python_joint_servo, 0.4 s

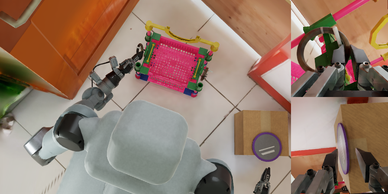R joints -114 63 43 60 110 -24 -64, 133 -523 181, 98 0 -18, -18 0 -98, 29. L joints 84 -65 -15 -77 -80 -10 45, 413 178 228, 90 -42 6, -25 -42 87, 10. Camera 1 -3 1792, 15 6 -99, 37 -93 0
right.servo_j([-1.983, 1.092, 0.744, 1.051, 1.924, -0.412, -1.122])
right.gripper.move(0.029)
left.servo_j([1.472, -1.137, -0.264, -1.338, -1.399, -0.170, 0.792])
left.gripper.move(0.010)

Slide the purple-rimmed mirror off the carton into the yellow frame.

right.servo_j([-1.934, 1.099, 0.730, 1.064, 1.927, -0.394, -1.077])
left.servo_j([1.490, -1.127, -0.272, -1.342, -1.407, -0.172, 0.808])
left.gripper.move(0.021)
